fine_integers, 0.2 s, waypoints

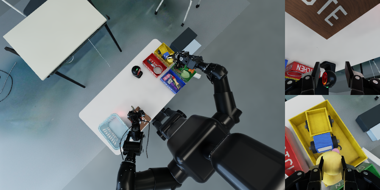R 516 -464 137, 40 -28 -87, -52 -85 3, 31. L 394 135 185, 42 -33 -85, 65 76 3, 47. Camera 385 66 1047, 7 -7 -100, -71 -71 0
51575,-46381,13684,27833,-7740,7096,3115,39450,13504,18455,9168,24335,-2263,4722

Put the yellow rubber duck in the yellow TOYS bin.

51514,-46753,13460,27787,-7892,7084,0,39469,13530,18457,9156,24349,-2245,4790
